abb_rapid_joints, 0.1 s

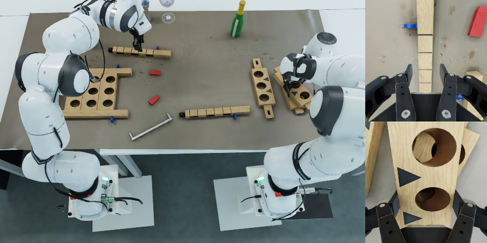R joints -5 -8 -10 -150 -3 143 -41, 412 -518 37, 0 0 -100, 49 -87 0, 75. L joints -9 28 -17 -95 9 122 72, 639 198 70, 0 0 -100, -99 11 0, 52. Camera -228 -16 1160, 39 1 -92, -1 -100 -2
T_ROB_R: MoveAbsJ [-5.4,-8.0,-10.3,-150.4,-2.6,143.3,-41.3], vmax, fine, tool0;
T_ROB_R: g_MoveTo 75.2;
T_ROB_L: MoveAbsJ [-8.8,27.6,-17.2,-95.4,9.1,122.3,71.7], vmax, fine, tool0;
T_ROB_L: g_MoveTo 52.0;

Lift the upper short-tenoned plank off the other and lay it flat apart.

T_ROB_R: MoveAbsJ [-4.7,-10.2,-8.6,-149.1,-2.6,139.6,-34.2], vmax, fine, tool0;
T_ROB_R: g_MoveTo 35.3;
T_ROB_L: g_MoveTo 52.4;
